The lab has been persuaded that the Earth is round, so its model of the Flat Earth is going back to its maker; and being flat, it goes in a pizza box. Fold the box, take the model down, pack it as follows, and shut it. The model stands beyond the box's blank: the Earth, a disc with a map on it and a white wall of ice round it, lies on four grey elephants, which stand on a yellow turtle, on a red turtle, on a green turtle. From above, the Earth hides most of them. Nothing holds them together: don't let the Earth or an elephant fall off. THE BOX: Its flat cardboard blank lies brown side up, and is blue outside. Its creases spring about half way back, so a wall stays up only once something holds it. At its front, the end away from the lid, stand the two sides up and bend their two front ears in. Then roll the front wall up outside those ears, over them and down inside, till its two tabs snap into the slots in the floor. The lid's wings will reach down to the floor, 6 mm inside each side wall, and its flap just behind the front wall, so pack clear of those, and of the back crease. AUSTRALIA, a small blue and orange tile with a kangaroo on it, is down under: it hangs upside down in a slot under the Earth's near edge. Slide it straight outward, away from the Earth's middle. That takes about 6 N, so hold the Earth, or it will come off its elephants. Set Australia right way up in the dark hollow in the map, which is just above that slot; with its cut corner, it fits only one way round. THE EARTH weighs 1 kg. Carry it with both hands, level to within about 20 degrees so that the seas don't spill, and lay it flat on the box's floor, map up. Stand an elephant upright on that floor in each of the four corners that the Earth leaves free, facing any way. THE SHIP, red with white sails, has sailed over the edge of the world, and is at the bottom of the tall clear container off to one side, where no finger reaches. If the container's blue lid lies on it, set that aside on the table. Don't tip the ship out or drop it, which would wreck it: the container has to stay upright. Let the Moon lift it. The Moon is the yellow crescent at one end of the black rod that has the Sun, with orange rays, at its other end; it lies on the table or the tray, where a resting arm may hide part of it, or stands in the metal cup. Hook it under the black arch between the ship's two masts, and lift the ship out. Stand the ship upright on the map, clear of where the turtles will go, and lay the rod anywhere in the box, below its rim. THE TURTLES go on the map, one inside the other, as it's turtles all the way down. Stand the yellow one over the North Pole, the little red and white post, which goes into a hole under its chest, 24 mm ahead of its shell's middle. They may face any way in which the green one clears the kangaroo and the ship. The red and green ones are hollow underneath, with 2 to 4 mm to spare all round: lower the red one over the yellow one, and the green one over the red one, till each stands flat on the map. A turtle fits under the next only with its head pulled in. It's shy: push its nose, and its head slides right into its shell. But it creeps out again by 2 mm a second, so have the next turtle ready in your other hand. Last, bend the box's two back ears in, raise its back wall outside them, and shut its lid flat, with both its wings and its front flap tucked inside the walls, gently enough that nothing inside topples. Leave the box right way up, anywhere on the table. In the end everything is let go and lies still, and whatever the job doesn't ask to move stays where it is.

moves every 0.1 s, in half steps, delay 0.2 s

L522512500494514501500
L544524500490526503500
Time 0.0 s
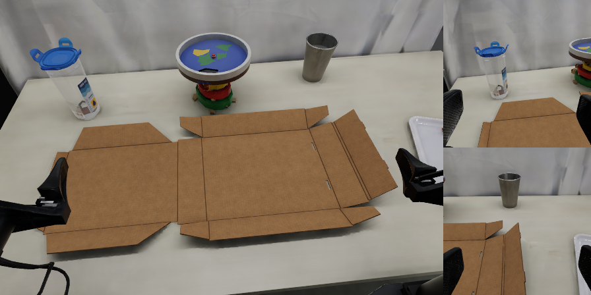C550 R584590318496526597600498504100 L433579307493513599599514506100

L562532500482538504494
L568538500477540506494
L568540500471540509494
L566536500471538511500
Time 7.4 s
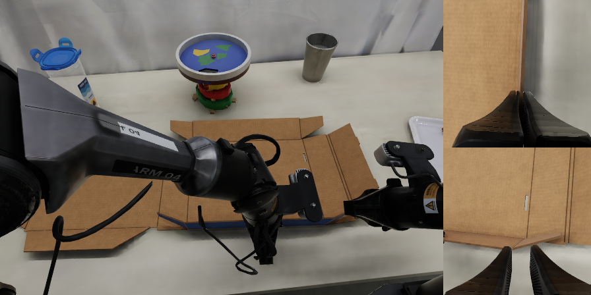C550 R557617307469587538595529512010 L521629306523596518502518402002

R489516491482498494490 L456518478480492504498
R489514491484498495490 L456518478481492506498
R489514491484498495500 L456518476481492506498
R489514491484498495500 L454518476481492506498
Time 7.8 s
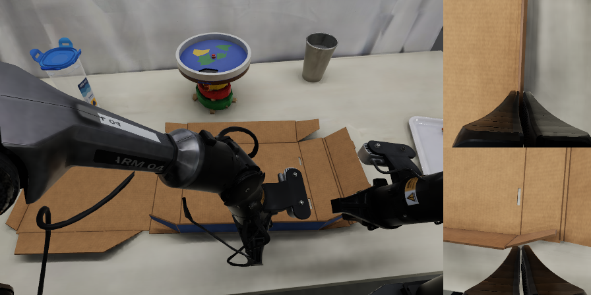C550 R555619306471591530596528509000 L518629305525596513502513401002

R489514489484498495500 L454518474479492508498
R489514489484498495500 L454518474479492508498
R493510491488498495500 L460518476483492509498
R497506494492498497500 L464518477485492509498
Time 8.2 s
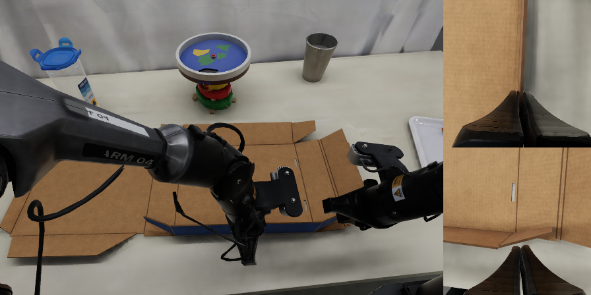C550 R553621305473594523596526506000 L515629304525596509502508400002

R501504494 L468518477487494509498
R501502494 L468518479487494509498
R500502496 L470518479487494509498
R502502496 L470518479489494509498
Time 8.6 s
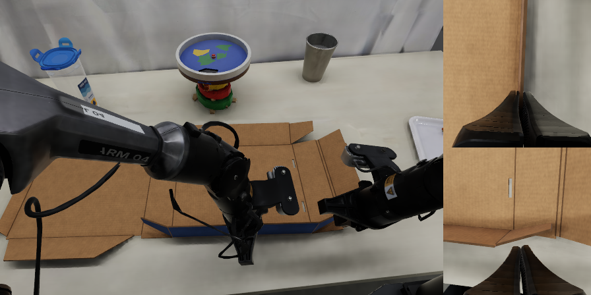C550 R553622304474595519597525506000 L514629304525596507503506400002

R502502496 L472518479489494509498
L477514484491496507498
L481514488493498507498
L483514488493498507498
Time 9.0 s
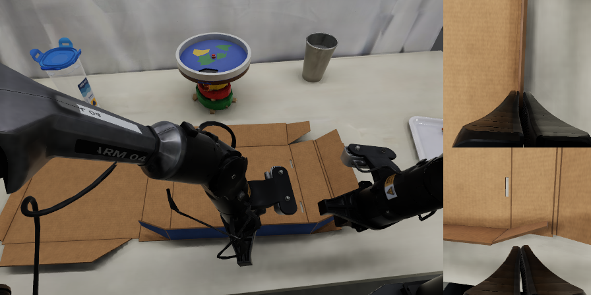C550 R553622304474595518597525506000 L514629303525597506504505400002

L485512489493498505498
L485512489495498506498
L485512489495498506498
L485512491495500506498
L487512491495500506498
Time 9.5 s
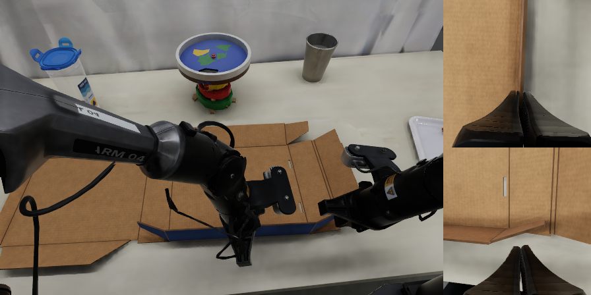C550 R553622304474595518597525506000 L513629303525597505505504400002

L489512491495500506498
L489512491495500506498
R506524499500502500500 L489512491495500506498
R510548497500504500500 L487512491495500506498
R507552515502506500500 L487512491495500506498
R501542534504506500500 L489512491495500506498
R488520549506504503500 L487512491495500506498
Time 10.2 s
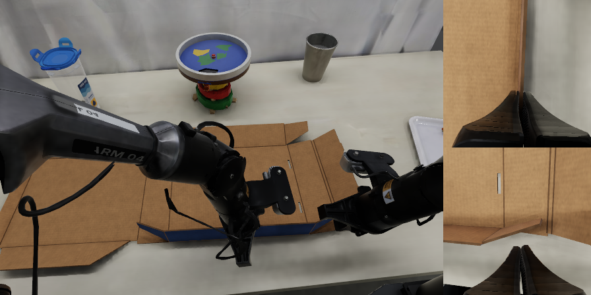C550 R554626303475595517597524505000 L513629303525597505505504400002

R479506554506502503500 L489512491495500506498
R469496553506500503500 L489512491495500506498
R465492551506500503500 L489512491495500506498
R475494536506500503500 L487512491495500506498
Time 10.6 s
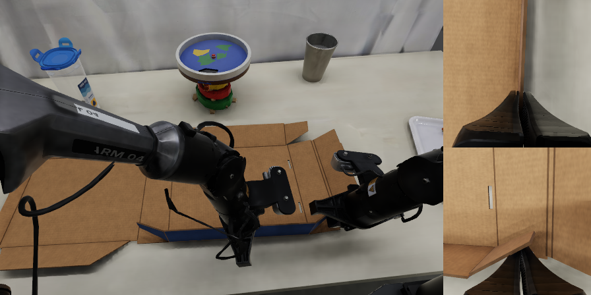C550 R552631308476596516597524503000 L513629303525597505505504400002

R486494523506502503500 L489512491495500506498
R505474507 L489512491495500506498
R520452496 L487512491495500506498
R527442514502506502500 L489512491495500506498
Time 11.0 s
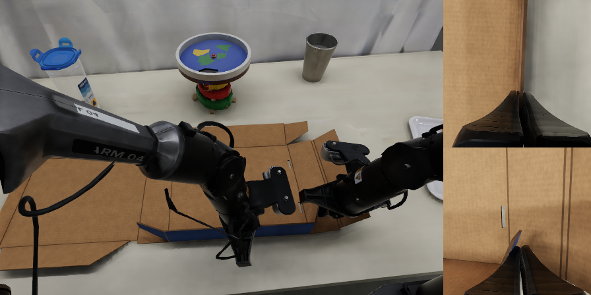C550 R549631313476596517597524504000 L513629303525597505505504400002

R529446533498510500500 L489512491495500506498
R521464556494510499500 L487512491495500506498
R514478570494508501500 L489512491495500506498
R512494573492506503500 L489512491495500506498
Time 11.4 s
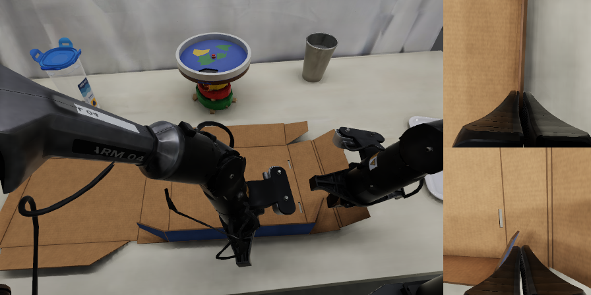C550 R553623315476596517597524499000 L513629303525597505505504400002

R509502575490506503500 L489512491495500506498
R509504577490504505500 L489512491495500506498
R511504581491504505500 L489512491495500506498
R511504583493502507500 L489512491495500506498
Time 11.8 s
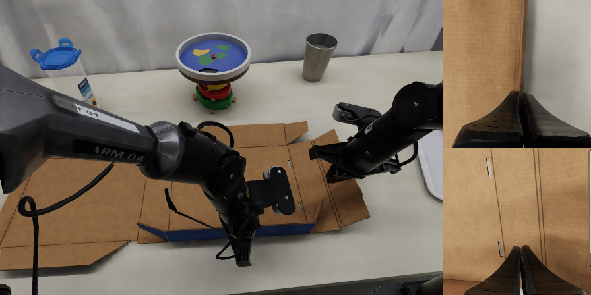C550 R555622329475596513596526494000 L513629303525597505505504400002

R511506583495500510500 L487512491495500506498
R509504583497496512500 L489512491495500506498
R509504583499494514500 L489512491495500506498
R509502583501494514500 L487512491495500506498
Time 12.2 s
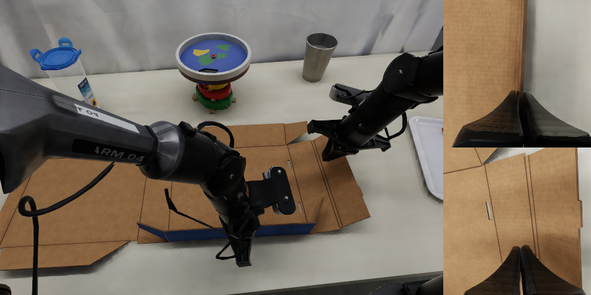C550 R556624344471595510595530492000 L513629303525597505505504400002

R509502583503494514500 L489512491495500506498
R509502583505492514500 L489512491495500506498
R509502583507490515500 L489512491495500506498
R507506581509488515500 L489512491495500506498
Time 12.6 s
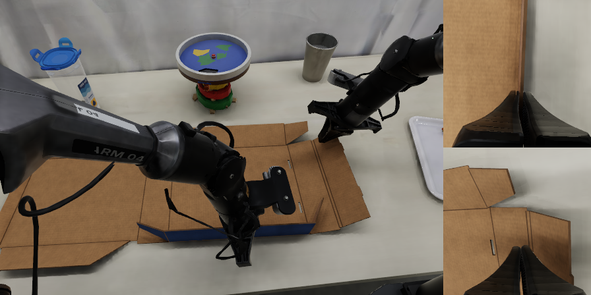C550 R558625356464593509593536495000 L513629303525597505505504400002

R507510579511488515500 L487512491495500506498
R497532552507492511500 L487512491495500506498
R488552527505496507500 L489512491495500506498
R474530502 L489512491495500506498
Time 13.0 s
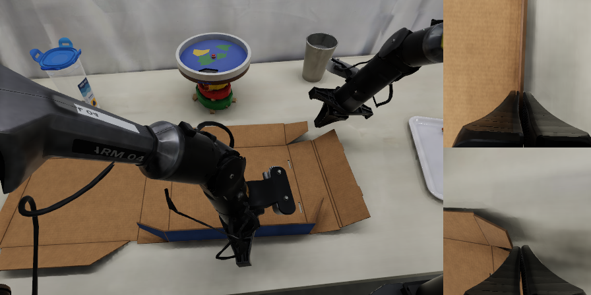C550 R559628370456589511590544503000 L513629303525597505505504400002

R465500491 L489512491495500506498
R457476484 L489512491495500506498
R455464484 L487512491495500506498
R453462486 L489512491495500506498
